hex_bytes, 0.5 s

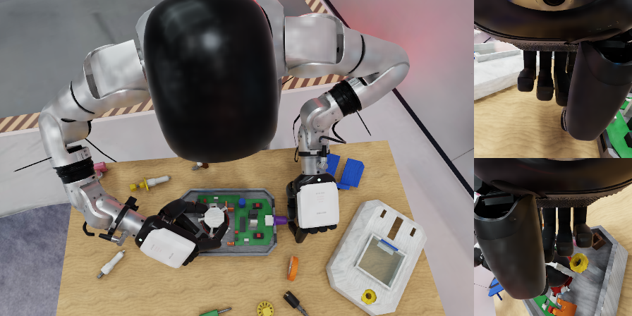R -56 658 137, 60 51 61, 71 1 -71, 45, tips 5 84 207, -10 179 199, -14 78 131, -32 80 122, -51 87 115. L 136 701 138, -48 88 -1, -3 -1 100, 6, tips -59 -106 196, -68 -153 184, -50 -79 119, -66 -79 108, -83 -84 96. Camera 895, 0 92 40, 100 0 0

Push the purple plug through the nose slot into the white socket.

7FA8027F7800800800CF08008008008008008008008008008008008008008008007EA8248047F87EF7FBFFF800800800800800800800800800800800800800800800
